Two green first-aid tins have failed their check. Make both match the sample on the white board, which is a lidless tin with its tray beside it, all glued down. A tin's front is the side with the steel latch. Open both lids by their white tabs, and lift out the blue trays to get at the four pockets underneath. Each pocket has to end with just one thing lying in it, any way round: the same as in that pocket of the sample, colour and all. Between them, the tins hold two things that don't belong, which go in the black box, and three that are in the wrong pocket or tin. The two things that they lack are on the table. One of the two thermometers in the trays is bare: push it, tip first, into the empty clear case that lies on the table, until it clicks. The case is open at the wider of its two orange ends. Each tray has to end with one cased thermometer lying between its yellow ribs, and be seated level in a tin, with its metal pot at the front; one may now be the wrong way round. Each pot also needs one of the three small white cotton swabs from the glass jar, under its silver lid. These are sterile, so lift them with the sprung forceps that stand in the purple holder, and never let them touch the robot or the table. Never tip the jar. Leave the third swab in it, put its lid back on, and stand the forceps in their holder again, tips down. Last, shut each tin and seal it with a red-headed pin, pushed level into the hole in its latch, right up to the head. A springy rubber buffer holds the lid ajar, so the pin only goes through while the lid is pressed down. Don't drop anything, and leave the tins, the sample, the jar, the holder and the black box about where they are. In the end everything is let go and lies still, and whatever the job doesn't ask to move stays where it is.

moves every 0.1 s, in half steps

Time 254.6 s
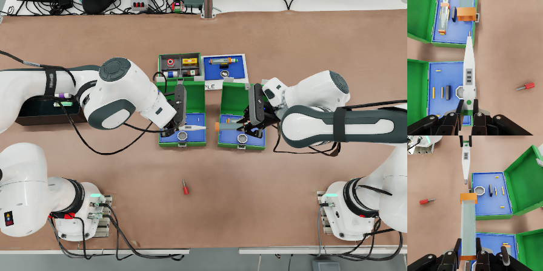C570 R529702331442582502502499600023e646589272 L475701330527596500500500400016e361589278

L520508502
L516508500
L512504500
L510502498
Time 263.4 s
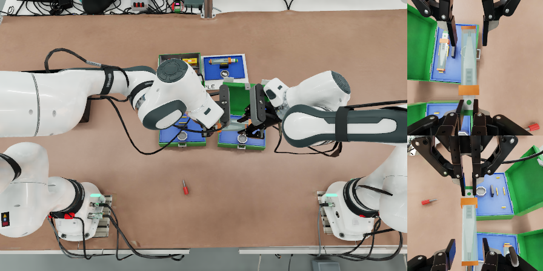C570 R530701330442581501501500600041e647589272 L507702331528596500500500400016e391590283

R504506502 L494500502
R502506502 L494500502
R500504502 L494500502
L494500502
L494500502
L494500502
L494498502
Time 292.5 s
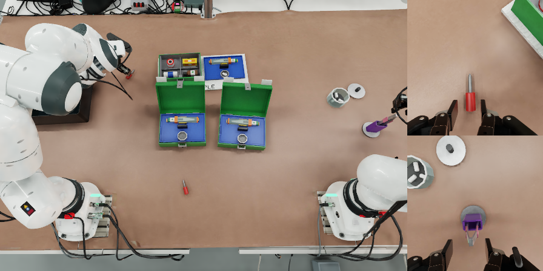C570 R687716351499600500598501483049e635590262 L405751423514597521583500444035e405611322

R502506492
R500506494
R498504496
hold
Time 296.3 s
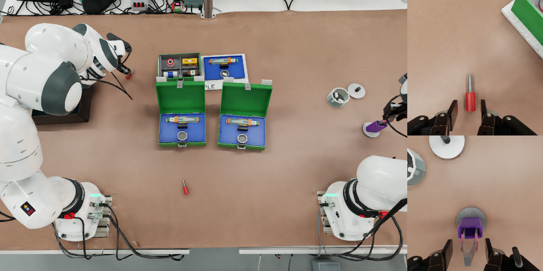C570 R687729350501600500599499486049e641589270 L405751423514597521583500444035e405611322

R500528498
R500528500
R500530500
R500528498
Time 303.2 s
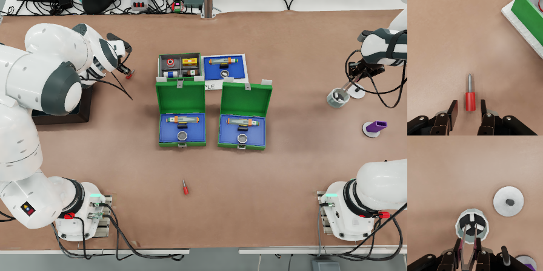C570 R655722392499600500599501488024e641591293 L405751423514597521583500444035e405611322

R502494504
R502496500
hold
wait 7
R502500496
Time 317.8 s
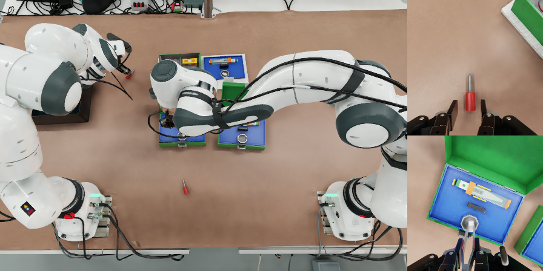C570 R475721340501600500592499540020e587620311 L405751423514597521583500444035e405611322

R492508500
R492502500
R494500500
R494500500
R496500500
R496500500
R496500500
R496500500
R496500500
R496500500
R496500500
R496500500
R496500500
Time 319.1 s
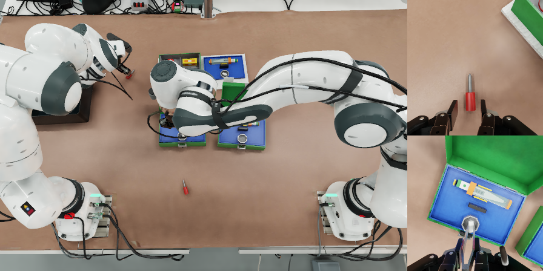C570 R475721340501600500592499540020e586620312 L405751423514597521583500444035e405611322

hold
hold
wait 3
R502508500
R502514500
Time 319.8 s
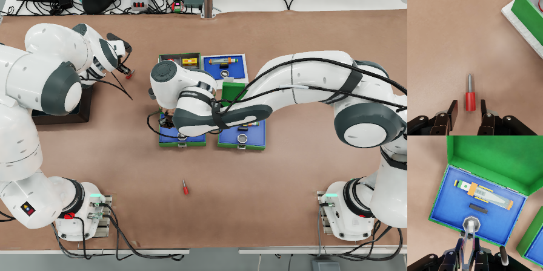C570 R474722340500600500592500540020e586620312 L405751423514597521583500444035e405611322

R502518500
R502520500
R502522500
R504520500
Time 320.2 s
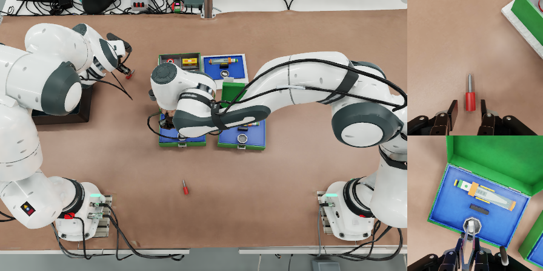C570 R474724340500600499592500540020e585621312 L405751423514597521583500444035e405611322

R504514500
R506508502
R506502502
R506500502
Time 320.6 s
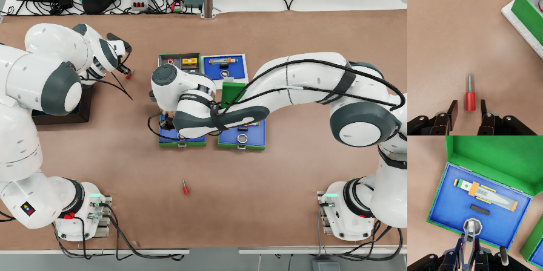C570 R474726340500600499592500540020e585622313 L405751423514597521583500444035e405611322

R506500502
R506500502
R506500502
R506500502
R506500502
R506500502
R506498500
R506498500
R504498498
R504498498
R504498498
R504498498
R504498498
R504498498
R504498498
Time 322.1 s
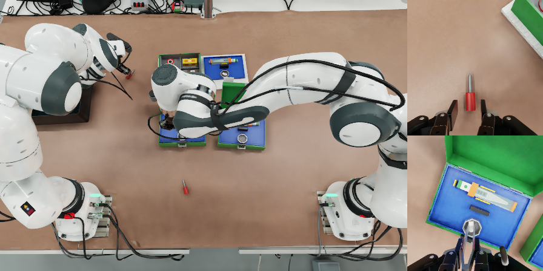C570 R474726340500600499592500540020e585622313 L405751423514597521583500444035e405611322

R506498498
R506498498
R506498500
R504498500
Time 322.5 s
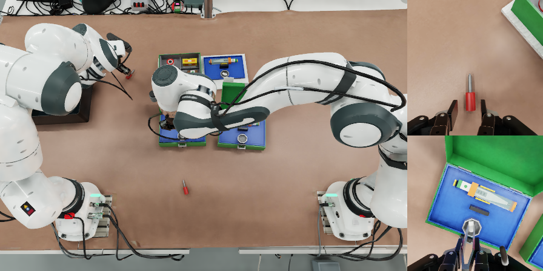C570 R474726340500600500592500540020e585622312 L405751423514597521583500444035e405611322

R504498500
R504498500
R504498500500500500504
R504498500
R504498500
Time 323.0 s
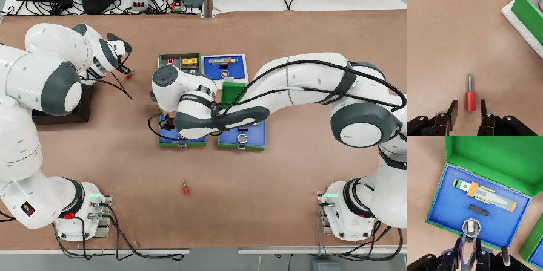C570 R474726340500600500592500540024e585622312 L405751423514597521583500444035e405611322

hold
hold
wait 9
R500480500
R500462500
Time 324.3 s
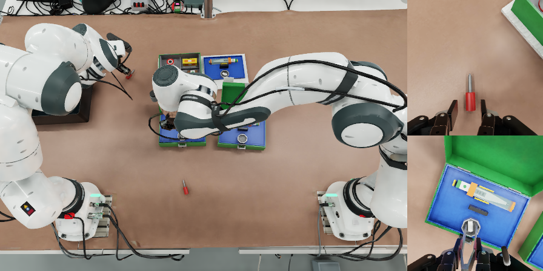C570 R474725340500600501591500540024e586621312 L405751423514597521583500444035e405611322

R504434500
R508414498
R556418508496512498500
R600428516494524498500
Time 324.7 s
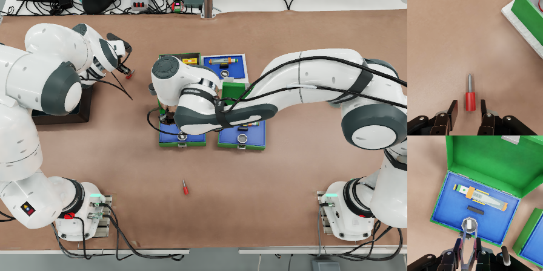C570 R476715342499600502593500538024e590615310 L405751423514597521583500444035e405611322

R644448528494534498500
R674462532494538498500
R684470530496540500500
R684472526498540502500
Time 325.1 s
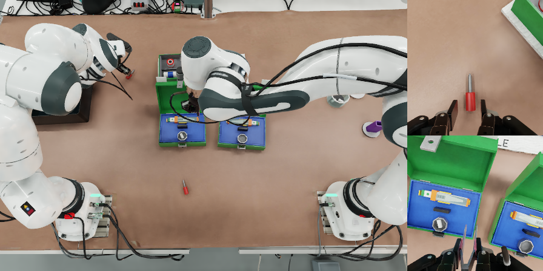C570 R499709350501600500598499520024e604603305 L405751423514597521583500444035e405611322

R680470524500540502500
R674468524500540502500
R668466524500540502500
R664464526500540504500
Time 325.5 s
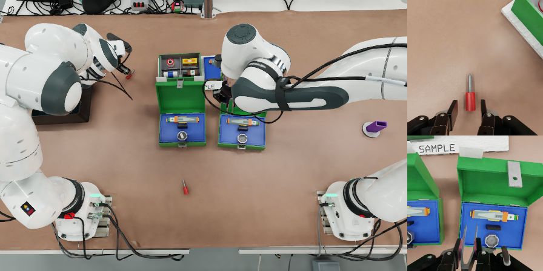C570 R527705356502600500600498499024e618594293 L405751423514597521583500444035e405611322

R660464528500540506500
R656464530500538506500
R654462530500536506500
R652462532500536506500
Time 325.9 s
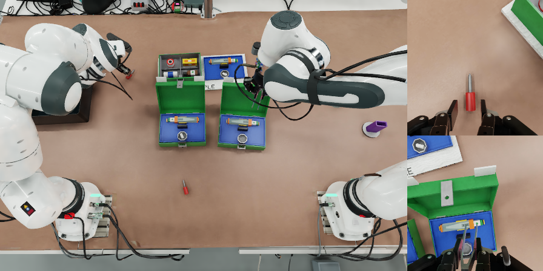C570 R550701361503600500598497479024e627590283 L405751423514597521583500444035e405611322

R652468530500534506500
R652476530500534506500
R650492528498534506500
R648506530498534506500
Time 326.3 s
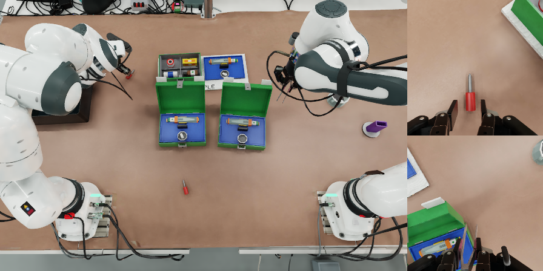C570 R576699368503600501591498459024e635589273 L405751423514597521583500444035e405611322

R644518532498534506500
R642524538500532506500
R642524542502532506500
R646524546502532504500
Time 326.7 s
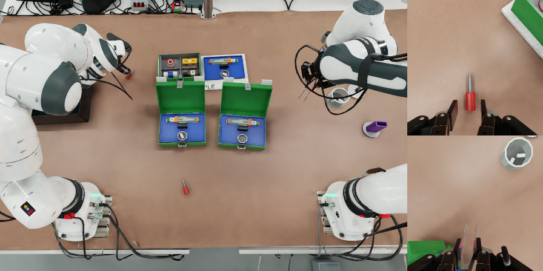C570 R603705373500600498579499439024e638589270 L405751423514597521583500444035e405611322

R650522548502532502500
R652522552502532500500
R654524556504532498500
R654528560502530498500
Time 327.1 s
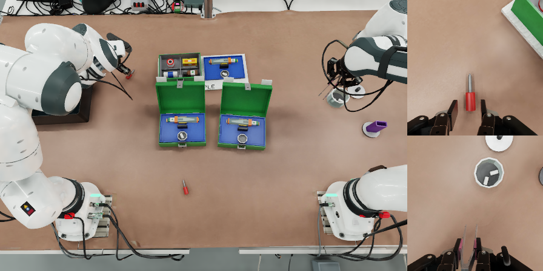C570 R627708378499600500565501424024e640589272 L405751423514597521583500444035e405611322

R656534562500530498500
R658540566500530498500
R634552564498524496500
R608560562498518496500
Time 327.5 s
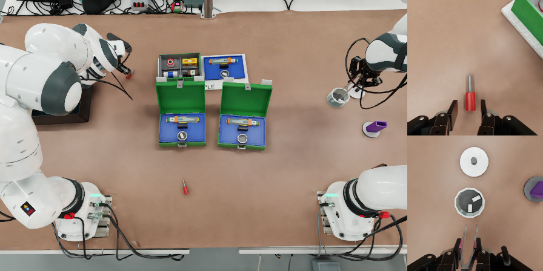C570 R649714382498600501549502413024e642589277 L405751423514597521583500444035e405611322

R564554554498508494500
R532544546
R512528540498496496500
R506514536498494496500
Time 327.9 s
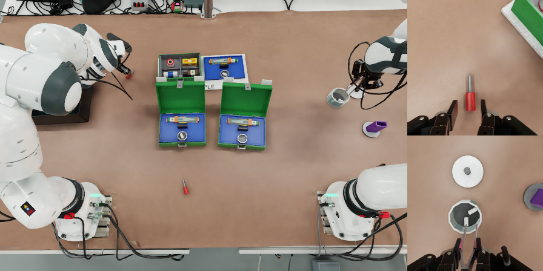C570 R655721384499600500546500411024e642589285 L405751423514597521583500444035e405611322

R504504536
R504500536
R504500534
R504500534
R504500534
R504502534
R504502534
R504502534
R504502534
R504502534
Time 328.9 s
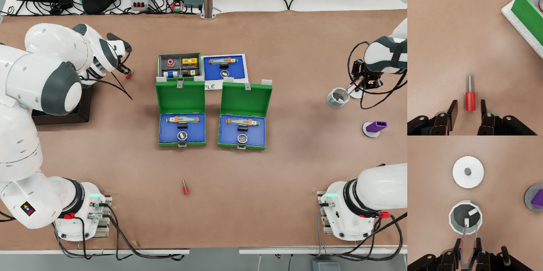C570 R655721384499600500546500411024e642589286 L405751423514597521583500444035e405611322

R504502530
R502502524
R500502514
R500498506
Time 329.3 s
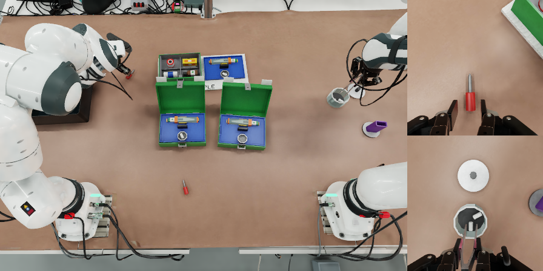C570 R655722388500600499547500412024e642590290 L405751423514597521583500444035e405611322

R498496502
R498494500
R498494498
R498494498
R498494498
R498494498
R498494498
R498494498
R500494498
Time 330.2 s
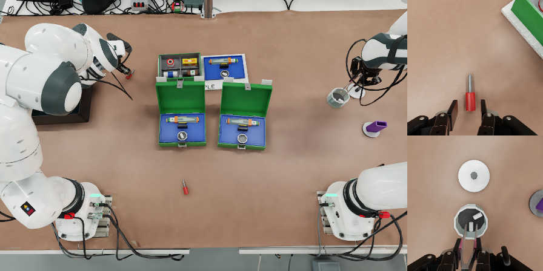C570 R655722389500600499548499412024e642590290 L405751423514597521583500444035e405611322

R500494498
R500494498
R500494498
R500494496
R500496496
R500496496
R500496496
R500496496
R500496496
R500496496
R496502494500502502500
R494506492500504502500
R492512492500506502500
R490516492500508502500
R488520490500508502500
R486526490500508502500
R486530490500508502500
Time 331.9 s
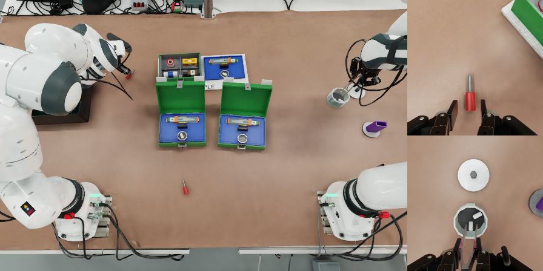C570 R655723388500600499548499412024e642590290 L405751423514597521583500444035e405611322

R486530494502508502500
R488532496502508500500
R486534496502508500500
R486536496502506502500
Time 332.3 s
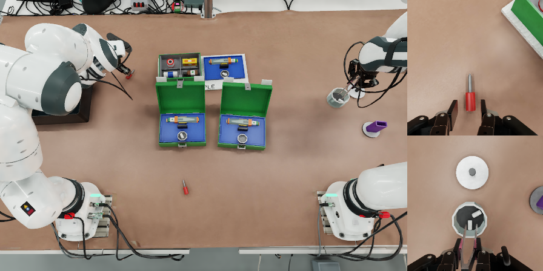C570 R654725387500600499547499412024e641590291 L405751423514597521583500444035e405611322

R488534498502506502500
R488536498502506502500
R488536498502506502500
R486536498502506502500
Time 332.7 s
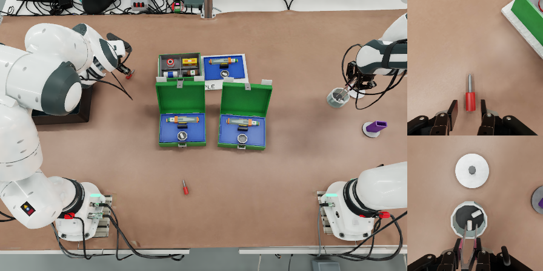C570 R653728387501600499547499412024e641591292 L405751423514597521583500444035e405611322

R486534498502508502500
R486528498502508502500
R488522500502508502500
R490520500502508502500
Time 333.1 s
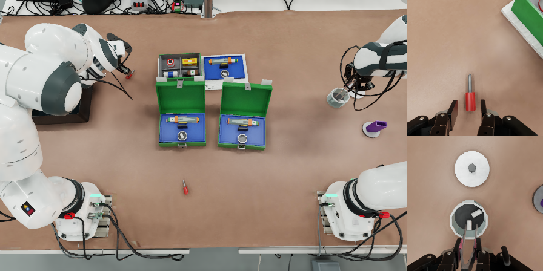C570 R653729386501600498547498412024e641591294 L405751423514597521583500444035e405611322

R492518500502508502500
R492518500502506502500
R492518500502506502500
R492518500502506502500
R492518500502506502500
R492518500502506502500
R492516500502506502500
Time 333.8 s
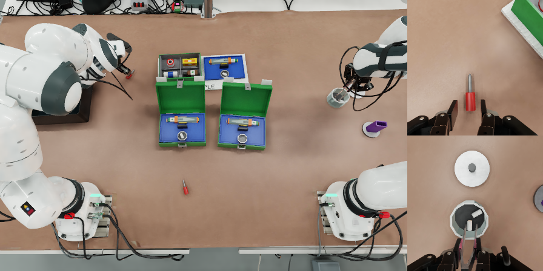C570 R653730387501600499547499412024e641591294 L405751423514597521583500444035e405611322

R492512500502506502500
R494506500
R496500500
R496498500
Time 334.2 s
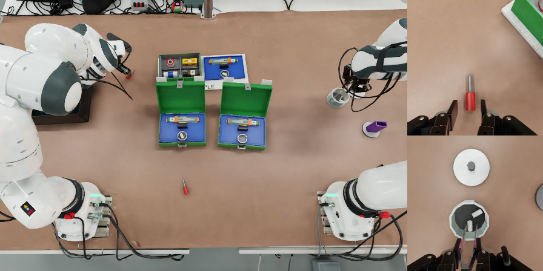C570 R652732386501600499545499411024e641591295 L405751423514597521583500444035e405611322

R496498500
R496498500
R496498500
R496498500
hold
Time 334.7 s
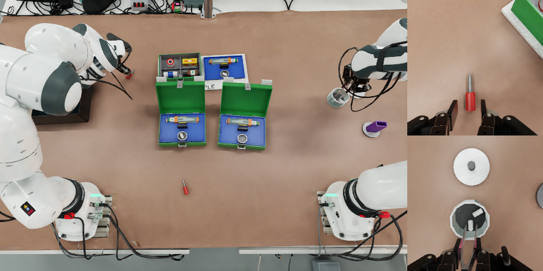C570 R652732387500600500544499410024e641591295 L405751423514597521583500444035e405611322

hold
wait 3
R500504498
R502510498
R502516500
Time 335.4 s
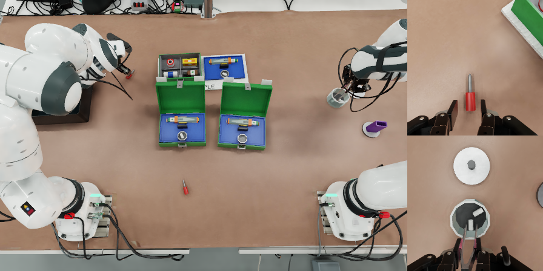C570 R651732386500600500544500410024e641591295 L405751423514597521583500444035e405611322

R502520500
R502520502
R502518504
R502514504
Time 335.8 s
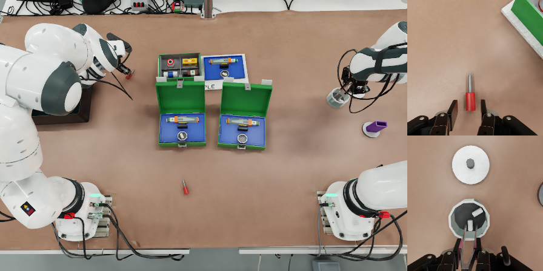C570 R651734386500600500544500410024e641591296 L405751423514597521583500444035e405611322

R502510504
R502508504
R502506504
R502506504
R502506504
R502504506
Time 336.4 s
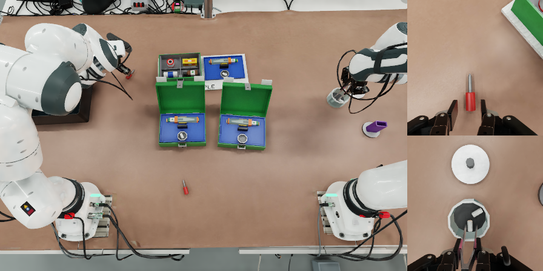C570 R651735386500600500544500410024e641592297 L405751423514597521583500444035e405611322

R502502506
R502502506
R502502506
R502502506
R502502506
R502502506
R502502506
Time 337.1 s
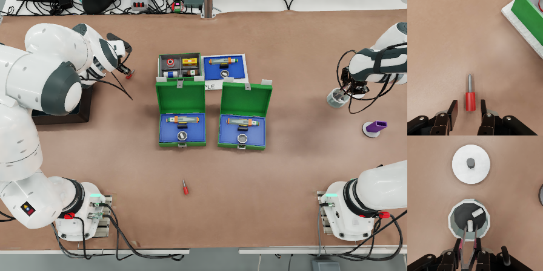C570 R651735386500600500544500410024e641592297 L405751423514597521583500444035e405611322

R502502504
R502502504
R502502502
hold
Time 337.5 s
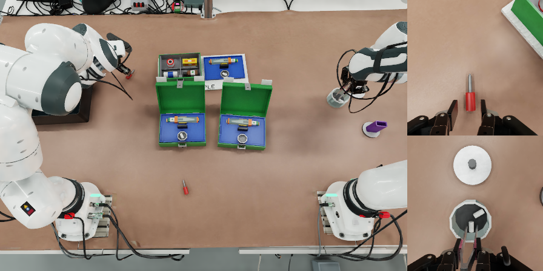C570 R651735387500600500544500410024e641592297 L405751423514597521583500444035e405611322

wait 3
R502500498498500500494
R502500496498500500494
R502500496498500500494
R502500496
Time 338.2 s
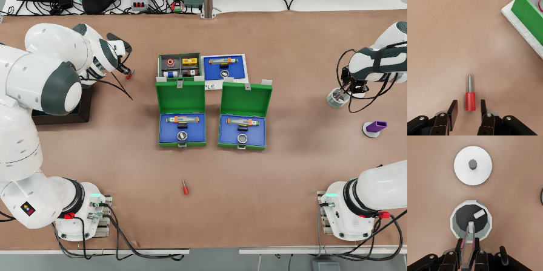C570 R652735387500600500544500410020e641592298 L405751423514597521583500444035e405611322

R502500496
R502500496
R502500496
R502500496
R502500496
R502500496
R502500496
R500500496
R500500496
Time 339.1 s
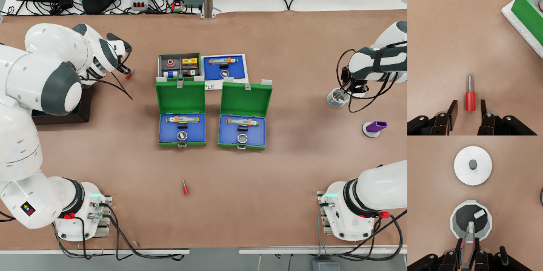C570 R652735387500600500545500410020e641592298 L405751423514597521583500444035e405611322

R500500494
R500500494
R500500494
R500500494
R500500494
R502482496
R504462496
R506442498
R506420504
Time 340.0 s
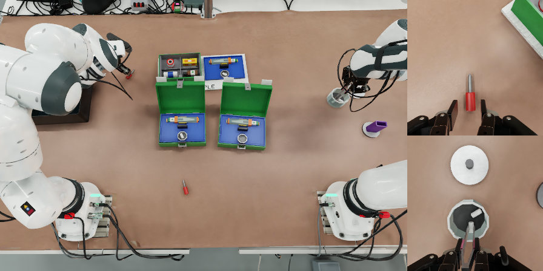C570 R652733386500600497544497410020e641592297 L405751423514597521583500444035e405611322

R506396506506498500500
R506380506506498500500
R466384484508484498500
R426392462508470498500
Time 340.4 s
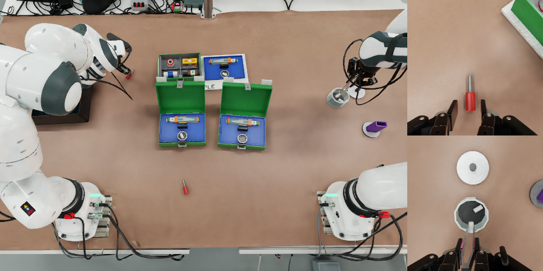C570 R652723388498600497545498411020e641590291 L405751423514597521583500444035e405611322

R382422440508456496500
R354448422508448496500
R344468412508444494500
R348478408508442494500
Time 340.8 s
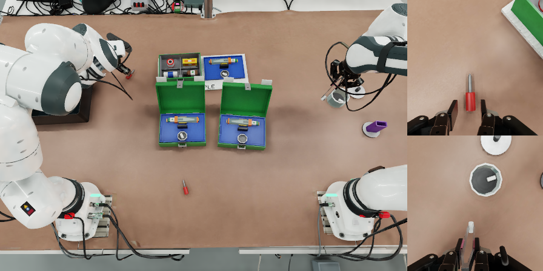C570 R627715379497600496567499426020e640589278 L405751423514597521583500444035e405611322

R354480410508442494500
R358478414508444496500
R358478416508444498500
R354478418508444500500
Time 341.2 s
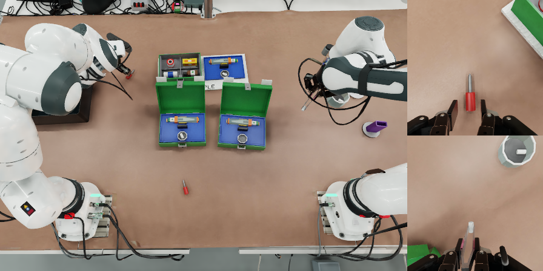C570 R603715367500600496586498449020e639589272 L405751423514597521583500444035e405611322

R352478418508444502500
R350478420508446502500
R352478422508446502500
R350478426508446502500
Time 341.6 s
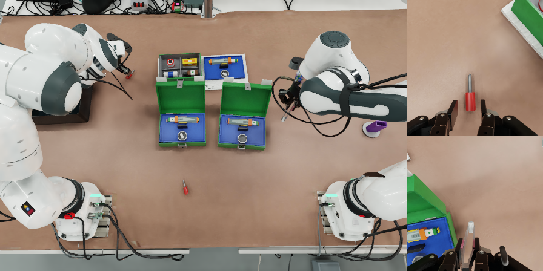C570 R582715356501600496596498473020e639589271 L405751423514597521583500444035e405611322

R346478432508446504500
R340480438506446504500
R336484442504446502500
R334490444502446502500
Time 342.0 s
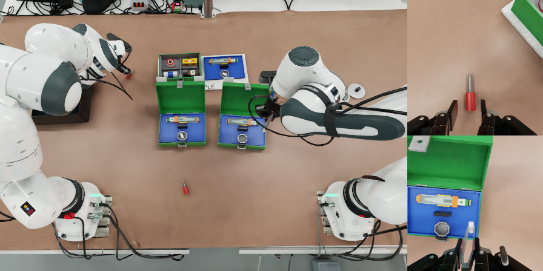C570 R557712342500600499600500505020e635589272 L405751423514597521583500444035e405611322

R358508456502456502500
R386524470502464500500
R430528492502478500500
R460526510504488502500
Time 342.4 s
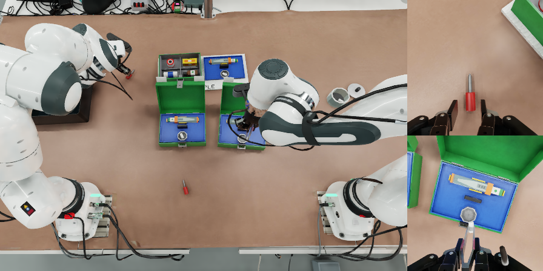C570 R541716334501600496598500522020e628589279 L405751423514597521583500444035e405611322

R480516520508494502500
R488506522510496502500
R492496522510498502500
R492492522510498502500
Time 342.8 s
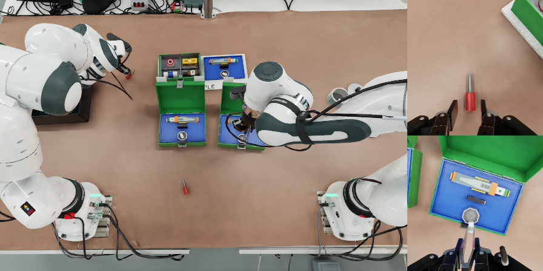C570 R540719334501600495597500523020e625590281 L405751423514597521583500444035e405611322

R492490522510498502500
R492490522510498502500
R492490522510498502500
R492490522510498502500
R492490522510498502500
R494492518510498502500
R498494512506500502500
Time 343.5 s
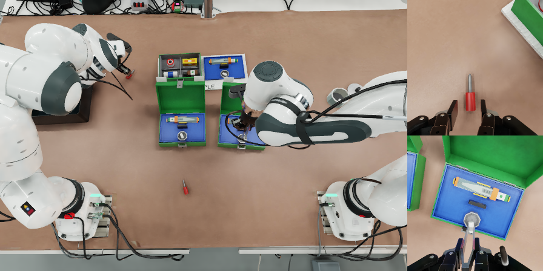C570 R539718336500600498597500525020e625590282 L405751423514597521583500444035e405611322

R500496506
R502498504
R502498504
R502498504
R502498504
R502498504
R502498502
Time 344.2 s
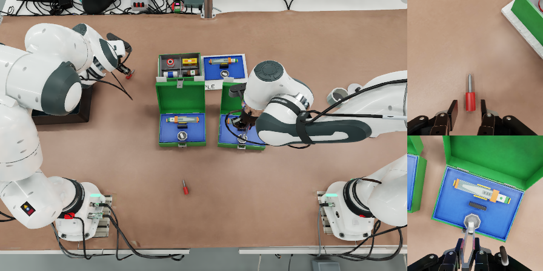C570 R539718337500600499597501524020e625590282 L405751423514597521583500444035e405611322

hold
hold
hold
hold
